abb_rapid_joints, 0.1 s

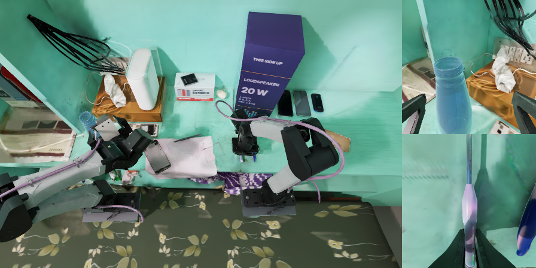R joints 23 89 39 -41 0 26, 198 -227 19, -1 -1 -100, -5 -100 1, 9. L joints -48 57 30 -38 -84 -65, 232 302 226, 77 63 -10, 63 -78 0, 89. Camera -156 -25 875, 47 -3 -88, -3 -100 1
T_ROB_R: MoveAbsJ [22.9,88.7,39.0,-41.2,0.1,25.5], vmax, fine, tool0;
T_ROB_R: g_MoveTo 9.1;
T_ROB_L: MoveAbsJ [-48.3,56.7,30.2,-38.0,-83.8,-64.7], vmax, fine, tool0;
T_ROB_L: g_MoveTo 88.8;

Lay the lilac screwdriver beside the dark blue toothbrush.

T_ROB_R: MoveAbsJ [22.3,89.0,37.9,-39.4,-0.5,24.4], vmax, fine, tool0;
T_ROB_R: g_MoveTo 24.9;
T_ROB_L: g_MoveTo 89.3;
